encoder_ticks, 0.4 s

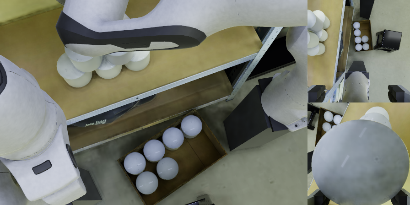R joints 50 22 -75 -116 5 116 -25, 311 65 775, 16 -26 -95, 85 53 0, 76. L joints -2 -75 -3 -158 -1 83 43, 8 211 905, 2 1 -100, -99 -13 -2, 78. Camera -130 93 1409, 28 -10 -95, -34 -94 0
2619,2299,1200,726,2110,3362,1763,76,2021,1196,2015,249,2031,2987,2536,78

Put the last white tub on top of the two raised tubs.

2587,2306,1223,724,2130,3382,1728,60,2021,1196,2015,249,2031,2987,2536,78
